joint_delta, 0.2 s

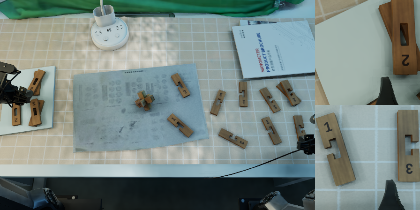R joints -54 81 -31 39 37 -87, 207 -444 61, 44 2 -90, 3 -100 -1, 45. L joints 32 98 -55 -41 38 82, 346 433 64, 47 -13 -87, -28 -96 0, 45. Camera -21 -4 855, 38 1 -92, 2 -100 0

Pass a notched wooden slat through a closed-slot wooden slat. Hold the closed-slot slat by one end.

R505526500522478473499 L493518495477485521499
